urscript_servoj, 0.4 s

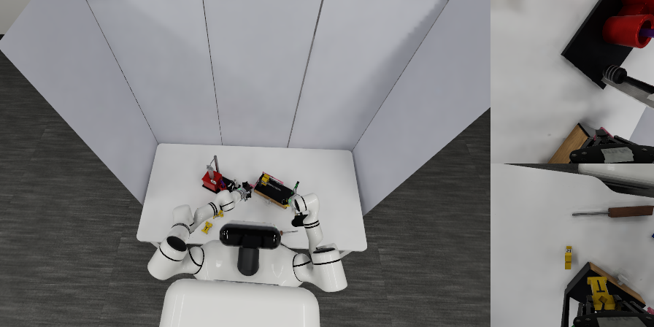R joints 20 123 -94 -105 11 95 191, 370 -185 153, 38 6 -92, -18 98 -1, 36. L joints -48 -119 134 51 -15 -31 -170, 469 13 60, 57 -30 -77, 82 30 49, 0. Camera -151 -2 1458, 48 3 -88, 7 -100 0
servoj([0.3404, 2.1432, -1.6376, -1.8256, 0.1909, 1.6662, 3.3358]) # right
rq_move(106) # right
servoj([-0.8335, -2.0700, 2.3324, 0.8855, -0.2560, -0.5483, -2.9687]) # left
rq_move(255) # left

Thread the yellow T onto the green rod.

servoj([0.4371, 2.2566, -1.8750, -1.6676, -0.2252, 1.6522, 4.1203]) # right
rq_move(154) # right
